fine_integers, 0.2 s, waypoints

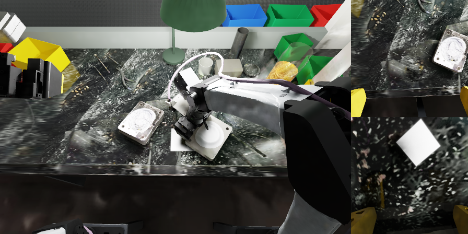R 350 -40 21, 17 9 -98, 78 -62 8, 74. L 280 291 317, 48 0 -88, -3 -100 -2, 94. Camera 70 8 559, 50 1 -87, 1 -100 -1
35007,-4045,2058,-28106,-13629,-3028,7450,27995,29094,31685,-30357,522,-7790,9440

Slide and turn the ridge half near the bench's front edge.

33798,-4437,1954,-27334,-15341,-3292,7638,27999,29094,31692,-30357,522,-7795,9440
